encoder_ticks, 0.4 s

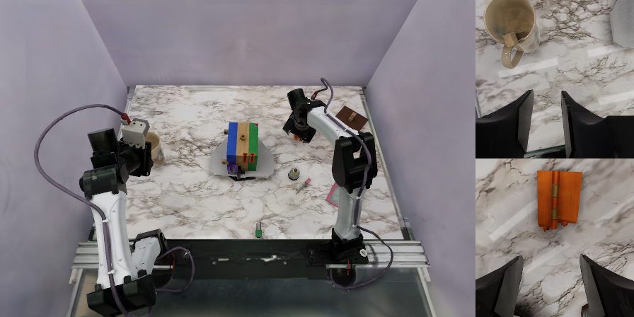R joints 16 120 96 -46 20 47, 454 -210 61, 40 -23 -89, -56 -83 -4, 66. L joints 15 52 64 -57 19 19, 234 324 240, 74 -14 -66, -20 -98 -1, 31. Camera -162 46 951, 50 -1 -87, -1 -100 1
2225,3408,3140,1530,2271,2580,66,2216,2636,2780,1401,2267,2261,31

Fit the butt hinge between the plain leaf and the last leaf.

2220,3423,3168,1501,2312,2593,67,2216,2636,2780,1401,2267,2261,31
